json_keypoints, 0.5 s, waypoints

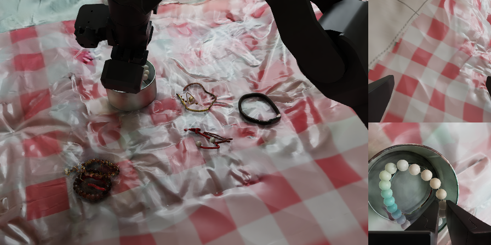R 546 -217 73, 35 -16 -92, 61 -71 35, 5. L 353 309 293, 78 1 -63, 1 -100 0, 86. Camera 125 16 465, 48 -41 -78, -64 -76 0
{"right": {"points": [504.1, -198.5, 183.9, 538.2, -208.3, 68.6, 553.4, -226.1, 77.4]}, "left": {"points": [259.6, 308.1, 368.6, 353.3, 256.3, 292.9, 352.3, 362.3, 293.3]}}

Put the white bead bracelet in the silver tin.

{"right": {"points": [504.7, -198.6, 155.0, 538.6, -210.4, 40.0, 550.9, -224.6, 46.8]}, "left": {"points": [259.5, 308.0, 368.5, 353.3, 256.3, 292.9, 352.3, 362.3, 293.4]}}
